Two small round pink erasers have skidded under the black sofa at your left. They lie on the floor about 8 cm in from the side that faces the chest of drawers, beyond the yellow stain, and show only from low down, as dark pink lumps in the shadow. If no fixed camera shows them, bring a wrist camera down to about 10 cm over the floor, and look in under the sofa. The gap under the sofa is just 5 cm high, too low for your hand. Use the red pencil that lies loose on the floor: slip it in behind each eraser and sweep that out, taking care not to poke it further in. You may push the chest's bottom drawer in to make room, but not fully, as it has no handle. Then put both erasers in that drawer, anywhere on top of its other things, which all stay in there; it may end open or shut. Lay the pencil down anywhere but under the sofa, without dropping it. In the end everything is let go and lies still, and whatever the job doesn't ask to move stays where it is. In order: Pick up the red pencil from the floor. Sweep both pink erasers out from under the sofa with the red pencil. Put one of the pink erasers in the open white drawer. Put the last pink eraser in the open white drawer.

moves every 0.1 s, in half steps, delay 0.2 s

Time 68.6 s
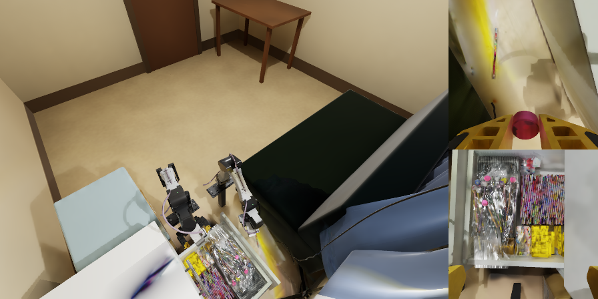C551 R470759323530588462422499437094 L534825359503599488404500472018

L453500427503490500490
L470512454506490499490
L470514451504490498490
L466514443502490497490
L456518430502492497490
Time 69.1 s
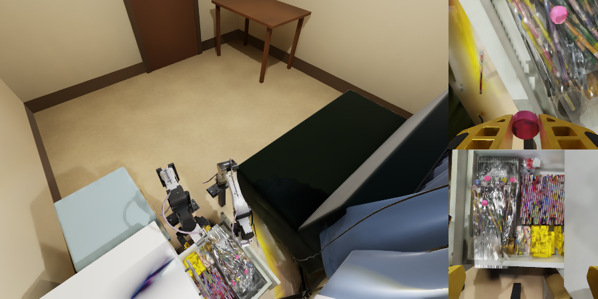C551 R470759323530588462422499437094 L524820345502599485404498471018

L469518452502492497490
L477538459504492495490
L478558460504492495490
L476572453504492495490
L480580464504494495490
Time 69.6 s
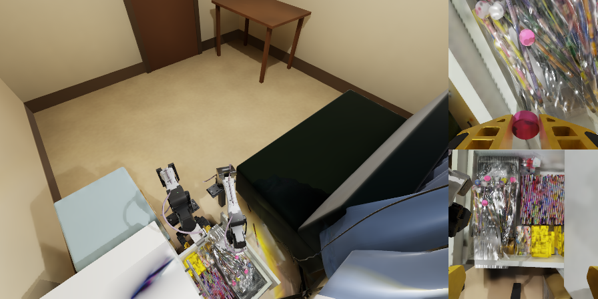C551 R470759323530588462422499437094 L516823335502599485405497470018

L491574475504494495490
L501568488504494495490
L504566498505494494490
L501564506507496495490
L500564513509496495490
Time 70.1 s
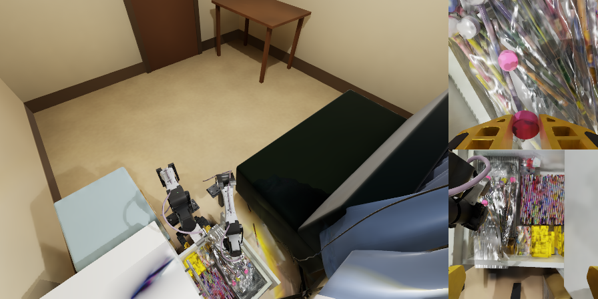C551 R470759323530588462422499437094 L512834329502598483405497470018

L500554513511498496490
L500550513509498495490
L501548511508498496490
L501550511508498496490
L502552514508498496490
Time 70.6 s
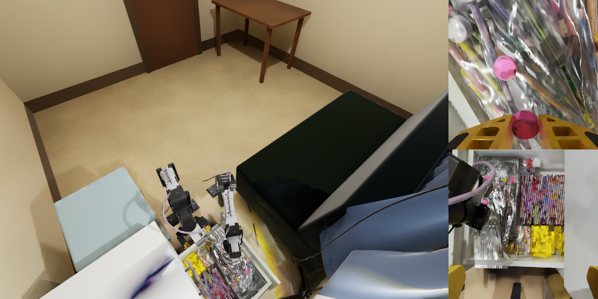C551 R470759323530588462422499437094 L512838328502599483405497469018

L500554516508496496490
L500548516508496496490
L500542516511498496490
L502536514508498496490
L500534513508498496490
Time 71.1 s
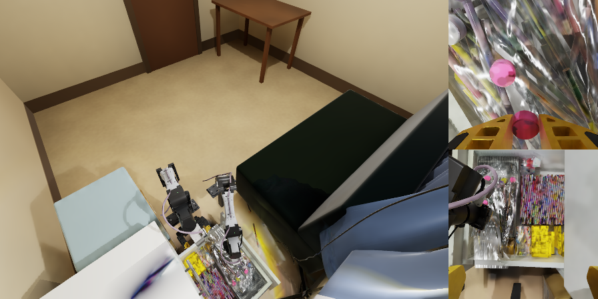C551 R470759323530588462422499437094 L512841329502599483405497469018

L500532513508498496490
L500532513508498496490
L501528511508498496490
L501518508505498497490
L503506502
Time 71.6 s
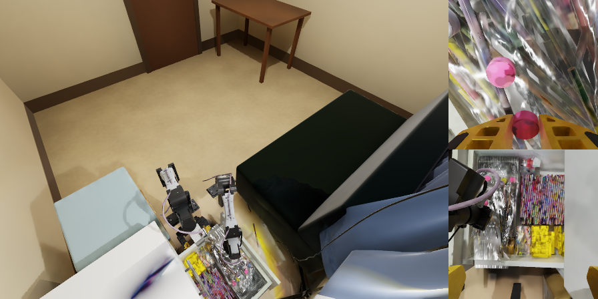C551 R470759323530588462422499437094 L512845330503599486405499469018

hold
hold
hold
L498500499499500502519
L498500499499500502519
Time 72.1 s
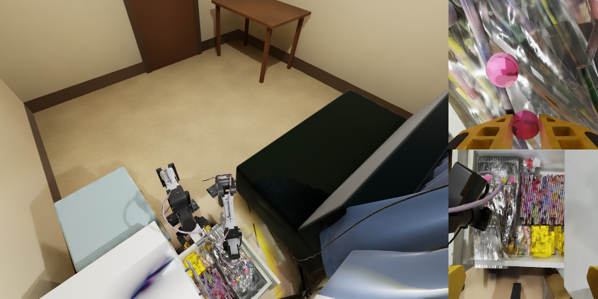C551 R470759323530588462422499437094 L512846330505599487405500468018

L499500502500500500513
hold
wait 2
L496466502
L495432503
L494398501
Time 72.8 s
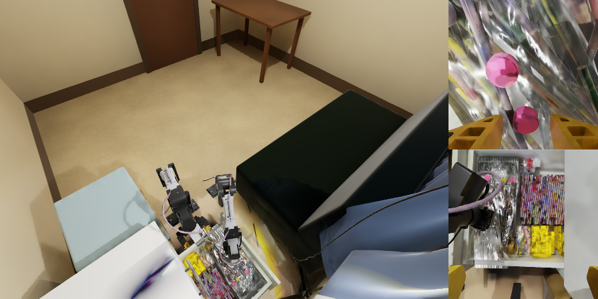C551 R470759323530588462422499437094 L512846331505599488405500468036

L498366480486500499500
L500350467480500497500
L500352472481500498500
L499392476484500498500
L500430477484500498500
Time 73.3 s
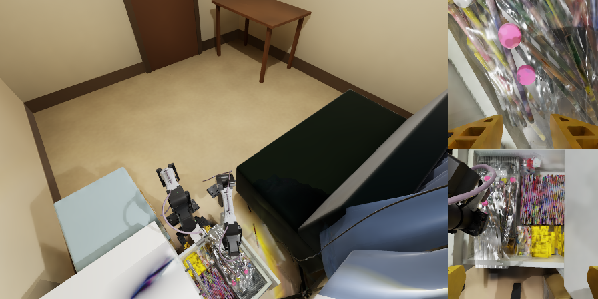C551 R470759323530588462422499437094 L511829335504600493405501468036

L501454483488500499500
L501460486490500500500
L501460486490500500500
L502460484488500499500
L501464486490500500500
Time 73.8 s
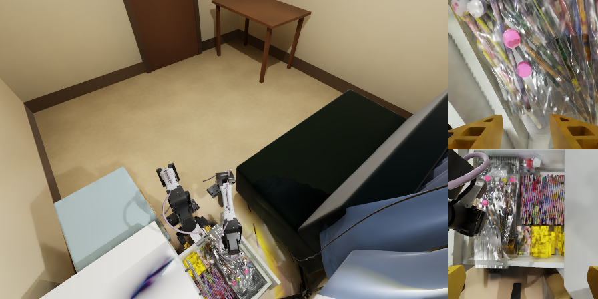C551 R470759323530588462422499437094 L511825333504600491405501468036

L500472490493500499500
L499486494
hold
hold
hold
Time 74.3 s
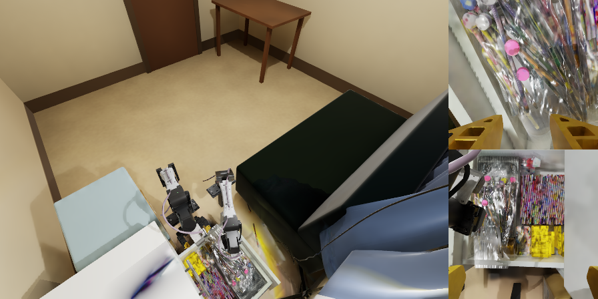C551 R470759323530588462422499437094 L511820331505599486405500468036

hold
hold
hold
hold
hold
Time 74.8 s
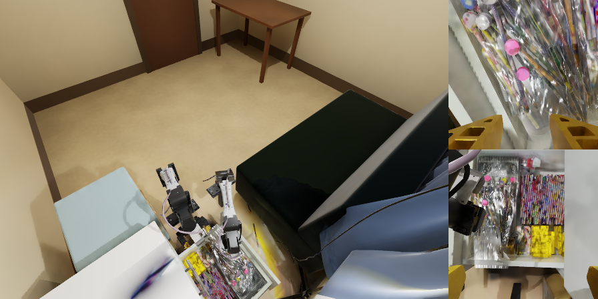C551 R470759323530588462422499437094 L511820331505599486405500468036

hold
hold
hold
hold
hold
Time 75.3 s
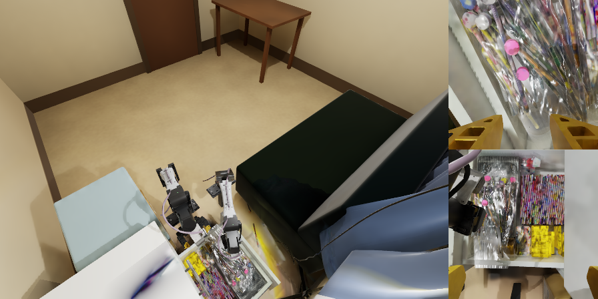C551 R470759323530588462422499437094 L511820331505599486405500468036

hold
hold
hold
hold
hold
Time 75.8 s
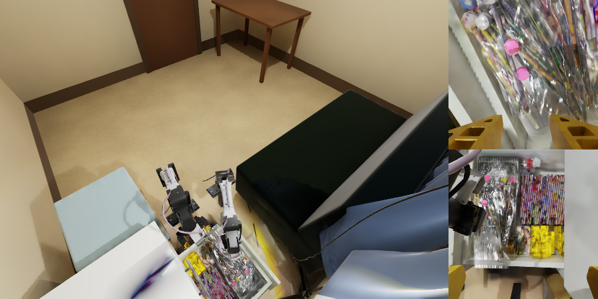C551 R470759323530588462422499437094 L511820331505599486405500468036

done
